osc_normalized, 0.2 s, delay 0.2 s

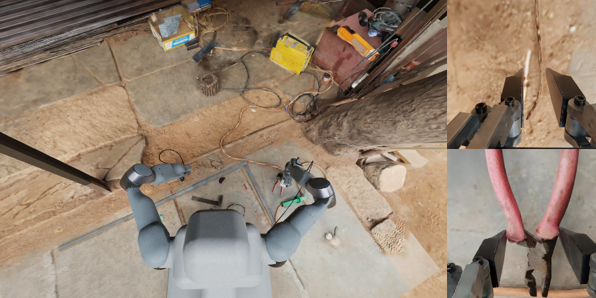R 425 -477 49, 0 0 -100, 38 93 0, 50. L 474 278 39, 15 9 -99, -86 -48 -17, 21. Camera 39 -10 1528, 41 -2 -91, -3 -100 1

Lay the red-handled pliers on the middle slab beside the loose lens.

[0.000, 0.000, 0.000, 0.000, 0.000, 0.000, 0.83, 0.018, -0.024, -0.006, 0.011, -0.010, 0.024, 0.57]
